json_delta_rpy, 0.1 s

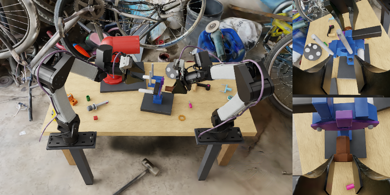R 229 -147 539, 22 82 -53, 96 -27 -3, 34. L 244 11 618, -9 -99 -13, -93 13 -34, 41. Camera -578 26 1402, 66 -3 -75, -4 -100 0

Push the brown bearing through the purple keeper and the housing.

{"right": {"position": {"x": -0.5, "y": 0.2, "z": -0.2}, "rotation": {"roll": 0.0, "pitch": 0.2, "yaw": 0.1}, "grip": 0.00}}
